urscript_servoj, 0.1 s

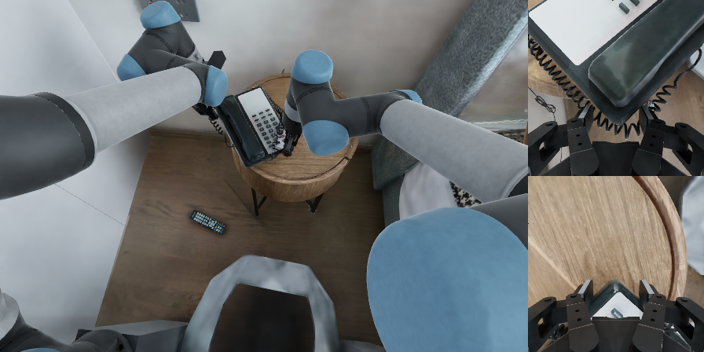R joints -164 -57 95 -129 -86 119, 578 -27 636, 0 7 -100, -98 21 2, 52. L joints -197 -52 86 -126 -109 84, 676 196 645, -8 -32 -94, -98 20 1, 52. Camera 152 6 1343, 41 4 -91, 10 -100 0
servoj([-2.8625, -0.9949, 1.6540, -2.2441, -1.5050, 2.0693]) # right
rq_move(99) # right
servoj([-3.4422, -0.9076, 1.5056, -2.1939, -1.9093, 1.4682]) # left
rq_move(98) # left

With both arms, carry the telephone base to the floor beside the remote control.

servoj([-2.8358, -1.0096, 1.6582, -2.2573, -1.4956, 2.0785]) # right
rq_move(98) # right
servoj([-3.4395, -0.9502, 1.5650, -2.2205, -1.9145, 1.4692]) # left
rq_move(99) # left
